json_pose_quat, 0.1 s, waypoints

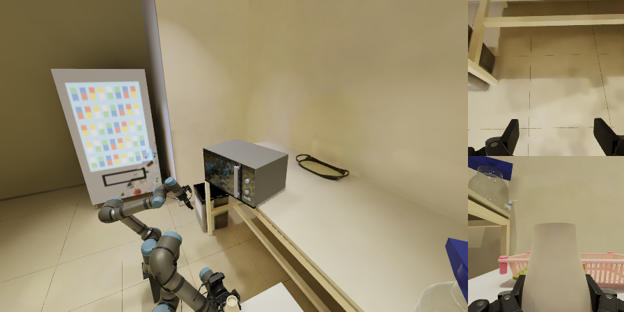R 310 -558 80, 10 -96 25, -100 -10 0, 70. L 367 344 68, 48 0 -88, 0 -100 0, 87. Camera 45 -1107 1091, 41 83 -37, 89 -45 0
{"right": {"position": [0.310, -0.558, 0.080], "rotation": [0.530, 0.456, -0.412, 0.585], "gripper": 0.070}, "left": {"position": [0.367, 0.344, 0.068], "rotation": [0.000, -0.969, 0.001, -0.248], "gripper": 0.087}}

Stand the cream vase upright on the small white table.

{"right": {"position": [0.310, -0.558, 0.076], "rotation": [0.530, 0.457, -0.411, 0.585], "gripper": 0.030}}
